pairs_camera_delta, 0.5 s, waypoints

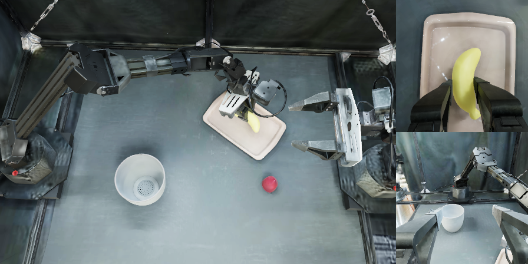R 188 -14 638, -100 -5 -3, 4 -91 42, 67. L 145 -48 960, 40 61 68, -56 75 -35, 25. Camera 902, 1 -41 -91

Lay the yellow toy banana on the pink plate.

R: rotation rx=+0.0 ry=-0.1 rz=+0.0 | L: position x=-4 y=+9 z=+15 rotation rx=-0.5 ry=+0.4 rz=+0.5 grip=-25
